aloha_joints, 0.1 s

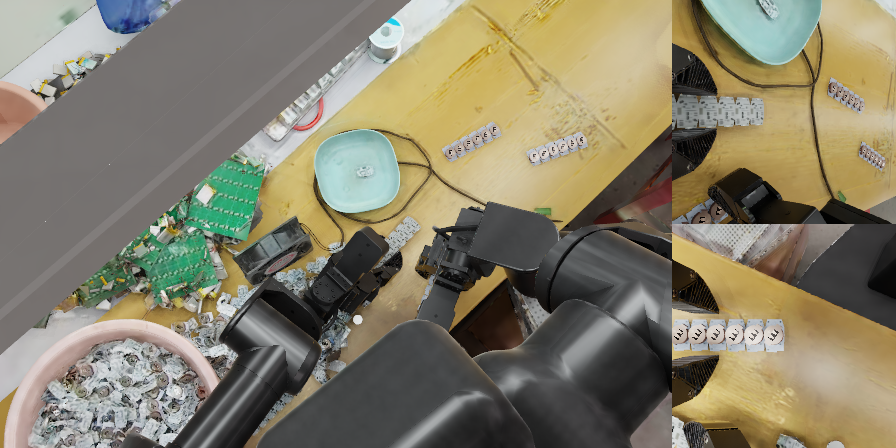R joints 33 -46 21 -122 64 15 67, 143 -267 17, -1 0 -100, 91 41 -1, 38. L joints -34 9 -88 -79 24 28 -9, 238 -226 21, 3 -71 -70, -100 -5 2, 29. Camera 119 -2 1168, 18 -17 -97, -68 -73 0
[-0.588, 0.164, -1.541, -1.383, 0.423, 0.483, -0.164, 0.28, 0.580, -0.810, 0.371, -2.134, 1.119, 0.263, 1.173, 0.36]

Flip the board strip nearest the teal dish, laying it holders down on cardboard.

[-0.586, 0.167, -1.541, -1.391, 0.423, 0.486, -0.161, 0.42, 0.580, -0.810, 0.372, -2.133, 1.118, 0.262, 1.171, 0.34]
